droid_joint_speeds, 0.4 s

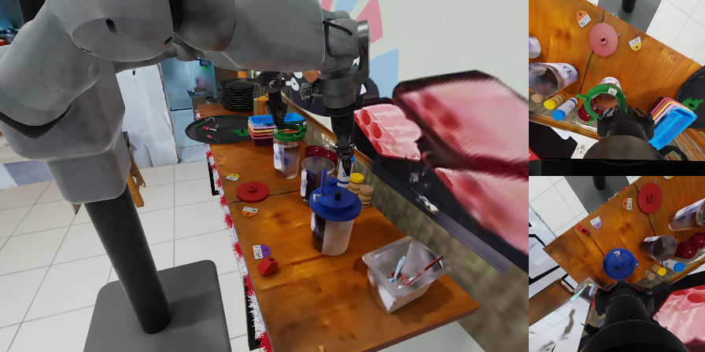R joints 62 47 -103 77 7 28 -64, 627 -301 249, 26 -1 -96, 52 85 13, 0. L joints -34 -60 67 -76 15 -19 84, 621 179 193, 22 16 -96, -43 90 5, 19. Camera 266 -771 590, 25 81 -53, 96 -29 -1

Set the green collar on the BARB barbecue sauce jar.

[0.00, 0.00, 0.00, 0.00, 0.00, 0.00, 0.00, 1.00, -0.09, -0.02, 0.22, 0.00, -0.07, 0.04, -0.15, 1.00]
